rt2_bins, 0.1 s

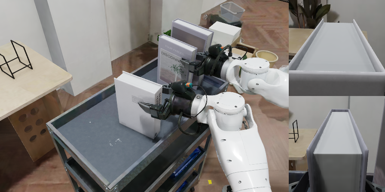R 654 -104 191, 98 5 -17, 5 -100 0, 48. L 611 140 171, 95 25 -18, 25 -97 0, 77. Camera 219 536 678, 53 -52 -67, -69 -72 0

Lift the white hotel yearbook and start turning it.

0 112 127 128 128 127 128 95 131 128 127 127 127 128 25
